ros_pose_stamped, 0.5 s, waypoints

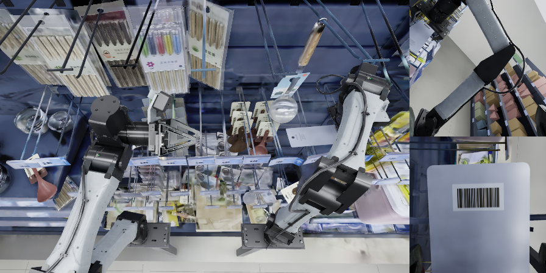R 272 -435 1074, 1 -39 -92, -100 -7 2, 94. L 165 30 1237, -5 -100 -1, -62 3 79, 98. Camera -102 -6 1707, 49 1 -87, 1 -100 -1
right_pose: {position: {x: 0.2717, y: -0.4348, z: 1.0735}, orientation: {x: 0.718, y: -0.667, z: 0.139, w: 0.140}}
right_gripper: {position: 0.0941}
left_pose: {position: {x: 0.1652, y: 0.0300, z: 1.2368}, orientation: {x: 0.664, y: -0.250, z: 0.214, w: 0.672}}
left_gripper: {position: 0.0982}

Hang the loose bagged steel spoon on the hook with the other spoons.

right_pose: {position: {x: 0.2700, y: -0.4307, z: 1.0725}, orientation: {x: 0.722, y: -0.663, z: 0.133, w: 0.145}}
right_gripper: {position: 0.0932}
left_pose: {position: {x: 0.1653, y: 0.0301, z: 1.2366}, orientation: {x: 0.664, y: -0.249, z: 0.214, w: 0.672}}
